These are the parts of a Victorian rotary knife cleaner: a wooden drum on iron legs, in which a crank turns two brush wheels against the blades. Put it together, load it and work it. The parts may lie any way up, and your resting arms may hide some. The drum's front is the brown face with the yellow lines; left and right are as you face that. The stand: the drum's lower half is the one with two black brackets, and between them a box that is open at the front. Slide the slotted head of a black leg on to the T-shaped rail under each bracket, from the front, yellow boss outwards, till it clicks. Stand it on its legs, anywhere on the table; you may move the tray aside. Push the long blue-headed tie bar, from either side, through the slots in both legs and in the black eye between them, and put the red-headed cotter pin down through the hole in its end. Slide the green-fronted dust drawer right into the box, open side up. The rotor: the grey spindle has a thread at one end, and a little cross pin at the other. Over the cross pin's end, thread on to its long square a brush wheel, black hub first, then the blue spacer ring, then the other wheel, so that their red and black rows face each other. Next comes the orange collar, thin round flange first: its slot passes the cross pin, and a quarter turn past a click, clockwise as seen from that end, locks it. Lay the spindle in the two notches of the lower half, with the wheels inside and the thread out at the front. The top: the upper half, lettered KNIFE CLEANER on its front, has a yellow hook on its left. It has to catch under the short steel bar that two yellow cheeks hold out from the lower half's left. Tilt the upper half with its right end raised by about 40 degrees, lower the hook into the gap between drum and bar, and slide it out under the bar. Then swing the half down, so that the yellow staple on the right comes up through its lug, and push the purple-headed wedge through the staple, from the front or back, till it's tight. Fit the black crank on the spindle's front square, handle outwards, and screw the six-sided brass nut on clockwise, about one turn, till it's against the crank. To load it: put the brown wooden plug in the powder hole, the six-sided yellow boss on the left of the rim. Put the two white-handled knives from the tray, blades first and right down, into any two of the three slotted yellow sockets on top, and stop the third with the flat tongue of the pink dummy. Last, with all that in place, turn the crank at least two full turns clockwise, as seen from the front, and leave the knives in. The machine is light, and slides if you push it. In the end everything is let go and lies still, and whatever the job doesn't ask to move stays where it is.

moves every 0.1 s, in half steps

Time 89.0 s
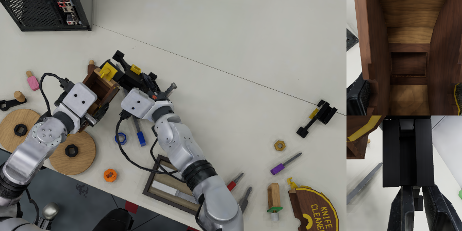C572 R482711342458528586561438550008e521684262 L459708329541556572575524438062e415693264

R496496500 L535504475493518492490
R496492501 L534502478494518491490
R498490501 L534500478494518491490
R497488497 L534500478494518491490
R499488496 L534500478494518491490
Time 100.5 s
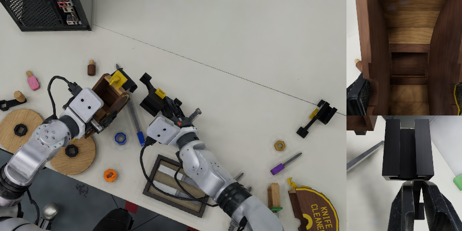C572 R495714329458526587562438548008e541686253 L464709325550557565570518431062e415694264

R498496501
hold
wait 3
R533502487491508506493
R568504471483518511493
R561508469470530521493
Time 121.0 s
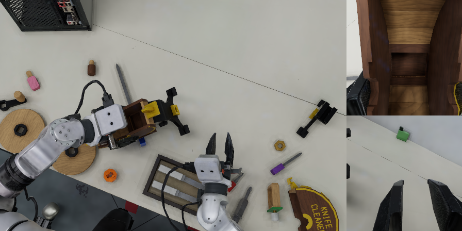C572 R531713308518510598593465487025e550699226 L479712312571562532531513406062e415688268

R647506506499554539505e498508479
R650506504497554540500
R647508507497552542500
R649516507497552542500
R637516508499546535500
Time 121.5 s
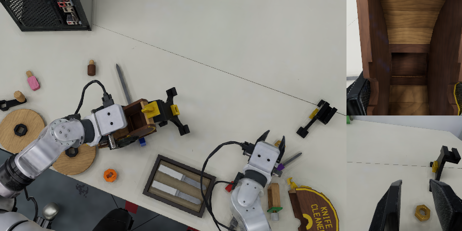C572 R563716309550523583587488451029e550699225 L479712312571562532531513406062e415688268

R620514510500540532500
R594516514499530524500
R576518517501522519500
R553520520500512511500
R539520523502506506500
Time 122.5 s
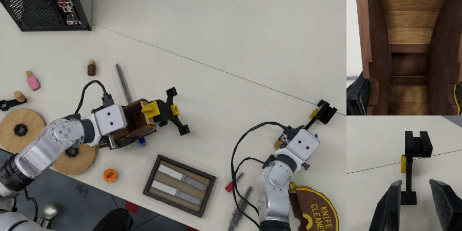C572 R582724313561533572576499436029e548698234 L479712312571562532531513406062e415688268

R499486507
R499488507
R500492504
hold
hold
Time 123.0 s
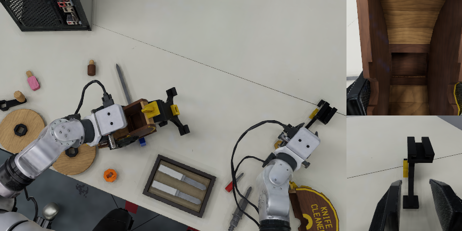C572 R582722314561532573577500436029e547697235 L479712312571562532531513406062e415688268

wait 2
R511506517
R522510532501500504500
R528518532
R528522521
R523520514
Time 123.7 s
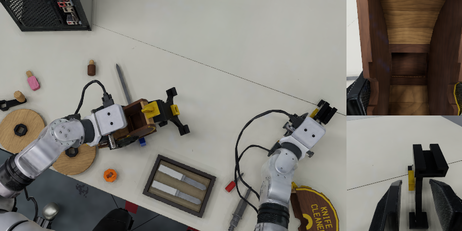C572 R585723320560532574577503436029e544695243 L479712312571562532531513406062e415688268

R519516510
R516514507
R514512507
R510510503
R509510494494500496500
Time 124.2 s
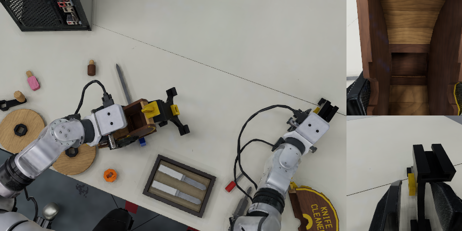C572 R588725322560532573576504435029e539689253 L479712312571562532531513406062e415688268

R505506496496500495471
R497500503499498496471
R496500506499498496485
R497500503499498496492
R497500503499498496493
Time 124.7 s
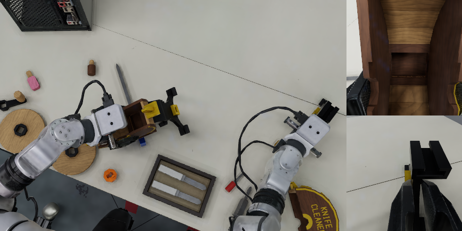C572 R589725322561533572576502435008e539689253 L479712313571562532531513406062e415688268

R497500503499498498493
hold
hold
hold
R495458509498490494493 L513470527504492505490
R491418516493482488493 L524442553508482510490
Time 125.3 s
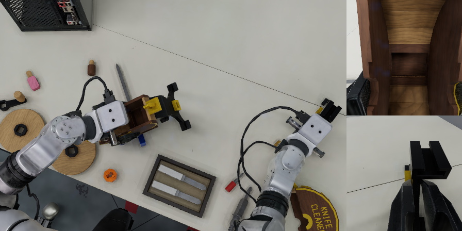C572 R591722322561532573577498437008e541690251 L481707316570561536533518407062e417687271

R469422534489462478493 L524440559506478510490
R451456550486450476493 L515466548497478514490
R445492535485450469493 L508480542495480515490
R437502525488452466493 L508480540498482512490
R402510520495450465493 L503486533498486512490
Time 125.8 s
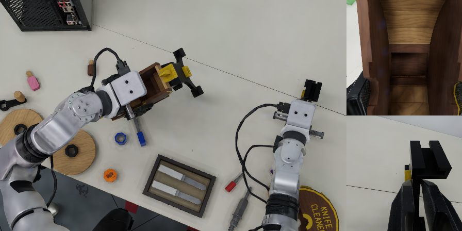C572 R579716330539531587592478467008e547689246 L487696326563563546542523412062e428681283

R377516515497450467493 L502486532500486511490
R362514500501452471493 L500486528501488508490
R360506490507454474493 L501488523502490506490
R359500477511456480493 L496494517502492506490
R360496468513460484493 L497498510e496482501
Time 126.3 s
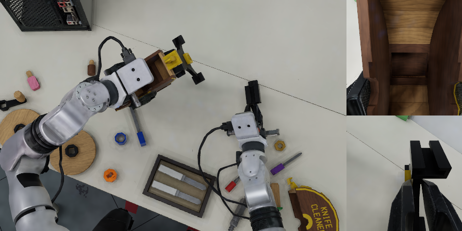C572 R545721328506526596590457506008e547695240 L488692332556565551547526416062e433677287

R361488461517464489493 L498500505e491482499
R362484456519468493493e490530470
R365484453518472497493e481534473
R367480454521474498493 L499498503
R368476456522478502493 L498496505
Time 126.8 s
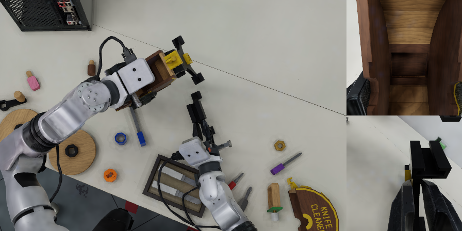C572 R516720319483516597584451523008e545700234 L488692331556566551547526415062e432675287

R370480455521480504493 L497496503
R383482461517484506493 L497498503
R397482468516486507493
R420484485513490506493 Le490488497
R436486498509494505493 Le490486497
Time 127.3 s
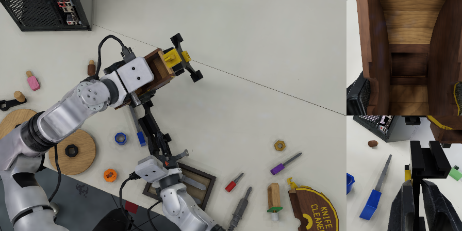C572 R487717312467503594581450530008e536706236 L488692332554565553548528417062e431674287

R462486518
R477484529 L505504496
R496492523
R505496513
R509496507500504504493
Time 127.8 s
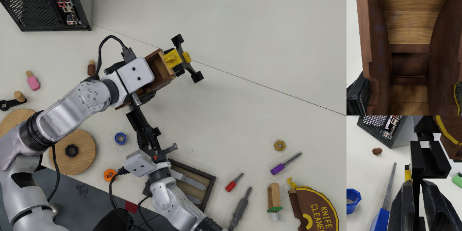C572 R482716315465501594580449530008e532706240 L488692332555565552547527416062e431673287

R507494506500504504493
R506492504500504506493
R506490504500504506493
R505494502
R503496501
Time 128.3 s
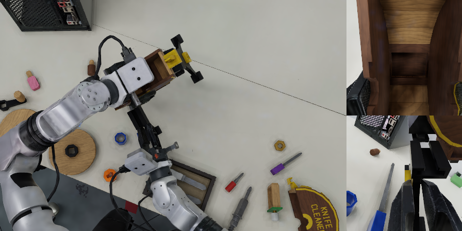C572 R483715315467501594581449529008e531706240 L488692332555566552547527416062e430673287

hold
hold
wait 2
R497500503
R494500507
R493500509
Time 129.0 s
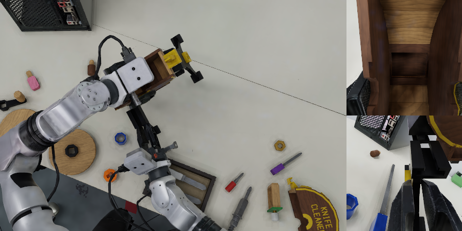C572 R482715316467500594582451529008e531706240 L488692332555565552547527416062e430673287

R494502513498500501493
R497500510
R500502506
hold
hold
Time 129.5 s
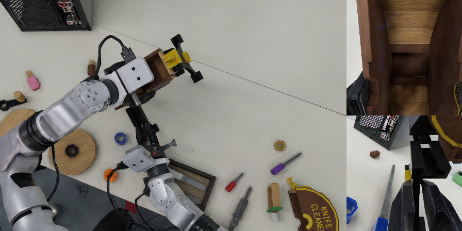C572 R481715317467501594583452529008e530706241 L488692332555565552547527416062e430673287

hold
hold
hold
hold
hold
R501500502501498497493
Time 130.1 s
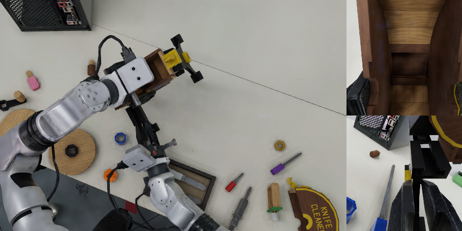C572 R481715317467501594582451529008e530706241 L488692332555565552547527416062e430673287

R500500504
R497498508
R496498512
R493496509
R494498511
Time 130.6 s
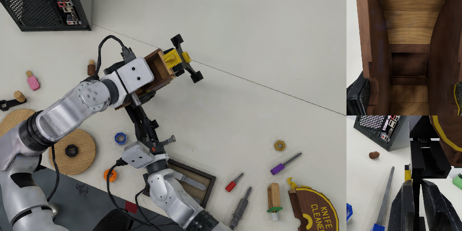C572 R481714319466501594581450530008e529705243 L488692332555565552547527416062e430673287

R494496511
R494496511
R494496511 L505500496
R493496514 L504502494
R494496513 L506504493
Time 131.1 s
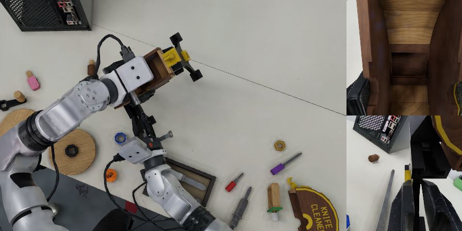C572 R479713321466500594582450530008e527704245 L488692332555565552548527416062e430673287

R494498513 L503502497
R494498513500502500493
R494498511
R494496511
R493496514
